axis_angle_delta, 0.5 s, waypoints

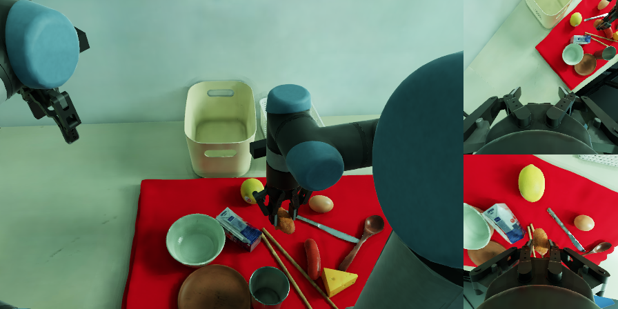R 314 -110 87, -15 -4 -99, 29 -96 0, 34. L 332 297 348, 3 1 -100, -67 -74 -3, 85. Camera -163 23 788, 69 -3 -73, -4 -100 0

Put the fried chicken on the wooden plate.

right position: -4.5 4.7 7.7; rotation: 0.30 -0.95 -0.05 0.5; gripper: 0.0
left position: 0.0 0.0 0.0
